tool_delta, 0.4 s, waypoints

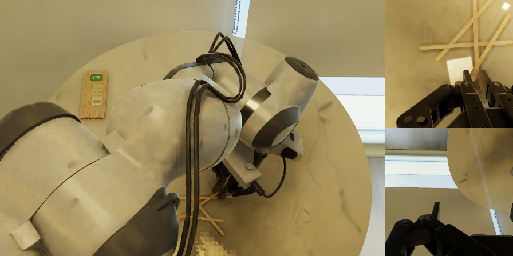R 361 582 343, -1 89 45, -100 -1 -1, 88. L 61 932 392, -37 89 -28, -56 3 83, 17. Camera 958, 0 86 51, 100 0 0

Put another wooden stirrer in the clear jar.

R500500500500500500501 L495506496497501497501
